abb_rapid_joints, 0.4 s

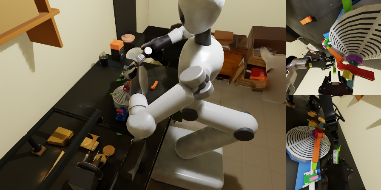R joints 54 60 -81 -91 25 -16 15, 493 -104 140, 48 80 -37, 79 -21 57, 20. L joints -60 36 78 -108 78 -16 -38, 470 -56 189, 57 -60 -55, 48 80 -37, 29. Camera 44 879 976, 21 -69 -69, -96 -29 0
T_ROB_R: MoveAbsJ [54.5,59.9,-81.4,-91.0,24.9,-15.7,15.5], vmax, fine, tool0;
T_ROB_R: g_MoveTo 20.2;
T_ROB_L: MoveAbsJ [-59.8,36.0,77.6,-107.9,77.9,-16.3,-37.9], vmax, fine, tool0;
T_ROB_L: g_MoveTo 29.0;

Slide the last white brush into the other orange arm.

T_ROB_R: g_MoveTo 0.0;
T_ROB_L: MoveAbsJ [-60.3,33.1,78.4,-103.7,78.6,-16.9,-36.6], vmax, fine, tool0;
T_ROB_L: g_MoveTo 29.7;
